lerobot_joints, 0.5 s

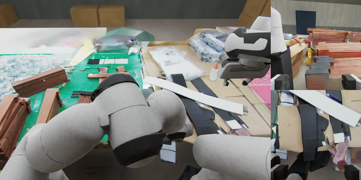R joints -9 -35 -16 -147 -10 111 25, 320 -470 366, -3 2 -100, 1 -100 -2, 78. L joints -93 45 28 -111 13 86 -111, 243 -7 90, 6 96 -29, 100 -5 4, 75. Camera -218 24 800, 76 -5 -65, -6 -100 1
{"right_j1.pos": -9.2, "right_j2.pos": -35.1, "right_j3.pos": -16.1, "right_j4.pos": -146.7, "right_j5.pos": -9.6, "right_j6.pos": 110.6, "right_j7.pos": 25.4, "right_grip.pos": 100, "left_j1.pos": -93.4, "left_j2.pos": 45.4, "left_j3.pos": 28.0, "left_j4.pos": -111.0, "left_j5.pos": 12.9, "left_j6.pos": 86.4, "left_j7.pos": -111.0, "left_grip.pos": 97}

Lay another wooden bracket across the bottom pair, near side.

{"right_j1.pos": -9.2, "right_j2.pos": -35.1, "right_j3.pos": -16.1, "right_j4.pos": -146.7, "right_j5.pos": -9.6, "right_j6.pos": 110.6, "right_j7.pos": 25.4, "right_grip.pos": 100, "left_j1.pos": -93.5, "left_j2.pos": 49.6, "left_j3.pos": 27.9, "left_j4.pos": -106.3, "left_j5.pos": 12.4, "left_j6.pos": 84.0, "left_j7.pos": -112.6, "left_grip.pos": 100}
